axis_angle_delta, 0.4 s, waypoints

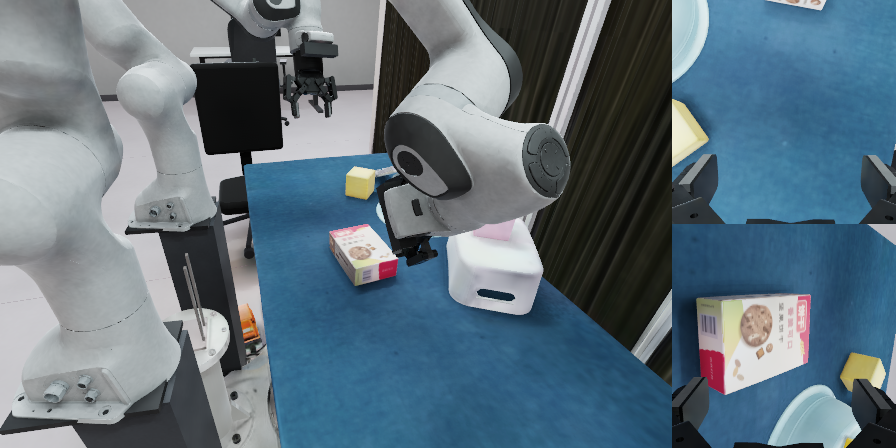R 444 -149 166, -17 73 -66, -15 64 75, 85. L 350 284 252, 3 -35 -94, -93 -35 10, 85. Camera 256 -666 501, 14 84 -52, 99 -16 1

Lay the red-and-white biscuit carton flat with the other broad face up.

right position: 0.3 -0.1 0.0; rotation: -0.24 -0.88 0.42 0.2; gripper: 8.5
left gripper: 8.5
